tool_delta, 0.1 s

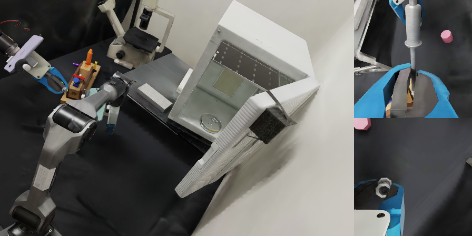R 16 808 698, -2 97 24, -7 -24 97, 25. L -200 721 755, 83 56 -3, -39 55 -73, 5. Camera 867, 26 66 71, 93 -37 0

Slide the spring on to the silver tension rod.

R499501498501500500483 L500500500500500500495
